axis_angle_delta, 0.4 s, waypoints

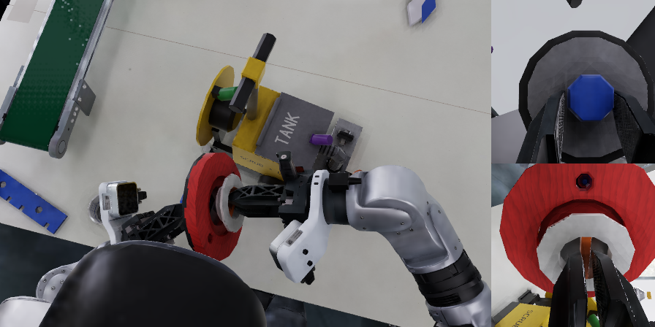R 183 -1 242, -15 91 -38, 39 41 83, 6. L 172 54 221, 59 -63 50, -38 32 87, 34. Camera 83 -36 761, 27 7 -96, 24 -97 0

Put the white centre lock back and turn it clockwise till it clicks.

right position: -0.2 0.1 -0.3; rotation: -0.65 -0.04 0.76 0.5; gripper: 0.0
left position: 0.0 0.0 0.0; rotation: 0.69 -0.19 0.70 0.1; gripper: 2.0
